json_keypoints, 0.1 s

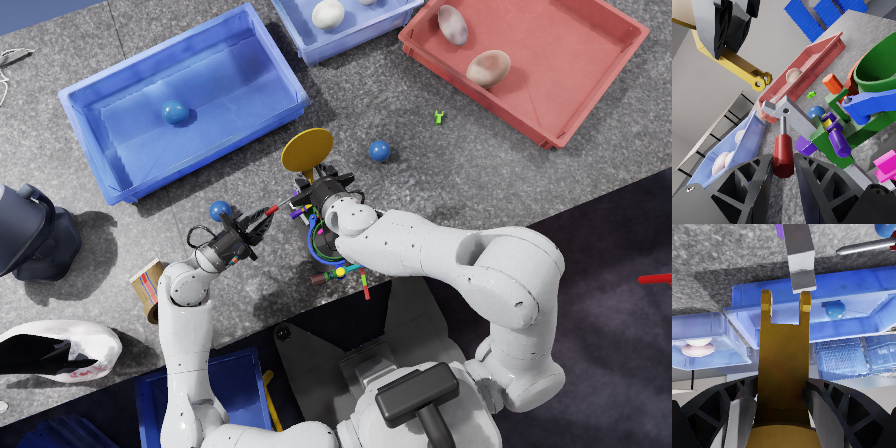R 554 -16 320, 85 11 -51, -4 99 15, 34. L 523 111 218, 34 -92 -18, -70 -12 -71, 13. Camera 191 77 1257, 22 -10 -97, -41 -91 0
{"right": {"points": [452.5, -29.4, 381.8, 555.6, -42.3, 316.0, 553.3, 11.0, 324.1]}, "left": {"points": [481.2, 221.2, 239.4, 510.9, 108.6, 205.9, 534.3, 112.7, 229.5]}}

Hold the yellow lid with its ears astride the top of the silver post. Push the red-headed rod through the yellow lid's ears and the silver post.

{"right": {"points": [452.4, -21.4, 385.3, 556.4, -16.3, 324.8, 554.8, 3.5, 327.0]}, "left": {"points": [481.1, 221.2, 239.4, 515.6, 109.5, 210.7, 529.6, 111.9, 224.8]}}
